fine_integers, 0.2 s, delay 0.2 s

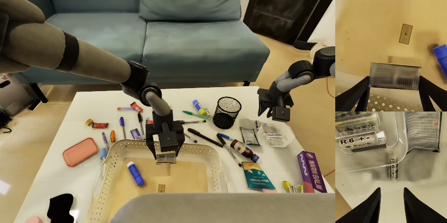R 492 -308 63, 0 0 -100, 24 97 0, 29. L 315 63 76, -46 -7 -89, -16 99 1, 59. Base. Camera 65 61 521, 69 -1 -72, 0 -100 1
49178,-30819,6325,3846,31167,-13,2887,31466,6288,7605,2185,-26508,464,5912,0,0,0

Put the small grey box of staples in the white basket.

49532,-30885,5135,3660,31059,-221,3028,31162,6432,6277,2309,-26680,472,5440,0,0,-4
